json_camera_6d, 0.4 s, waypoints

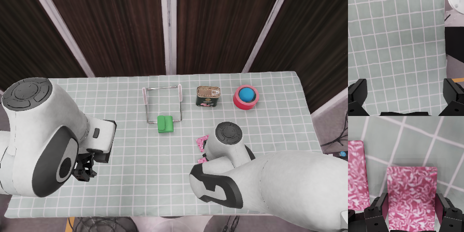R 143 179 884, 1 42 91, 35 85 -39, 52. L -213 114 627, 1 45 89, -10 89 -45, 85. Camera 907, -1 -40 -92
{"right": {"position": [0.143, 0.179, 0.884], "rotation": [0.936, -0.323, 0.139, 0.352, 0.850, -0.392], "gripper": 0.052}, "left": {"position": [-0.213, 0.114, 0.627], "rotation": [0.995, 0.087, -0.053, -0.102, 0.888, -0.449], "gripper": 0.085}}

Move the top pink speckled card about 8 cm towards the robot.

{"right": {"position": [0.141, 0.181, 0.892], "rotation": [0.936, -0.325, 0.133, 0.351, 0.856, -0.379], "gripper": 0.047}, "left": {"position": [-0.213, 0.114, 0.627], "rotation": [0.995, 0.087, -0.053, -0.102, 0.888, -0.449], "gripper": 0.085}}
